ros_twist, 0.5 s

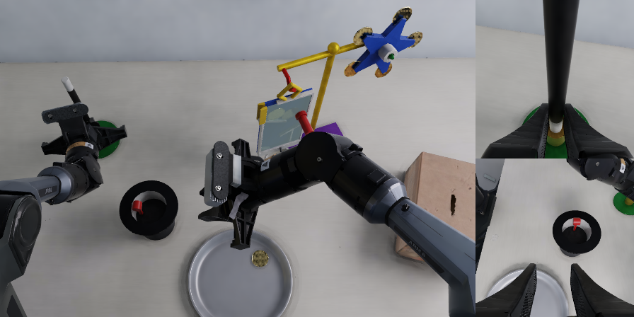R 251 56 238, -1 71 -71, 100 1 0, 32. L 492 336 81, 82 23 -52, 27 -96 -1, 13. Camera 2 -2 862, 47 2 -88, 2 -100 -1

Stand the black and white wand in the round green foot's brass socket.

right_twist: {linear: {x: 0.000, y: 0.000, z: 0.000}, angular: {x: 0.00, y: 0.00, z: 0.00}}
right_gripper: {position: 0.032}
left_twist: {linear: {x: 0.000, y: 0.001, z: -0.004}, angular: {x: 0.00, y: 0.00, z: 0.00}}
left_gripper: {position: 0.000}
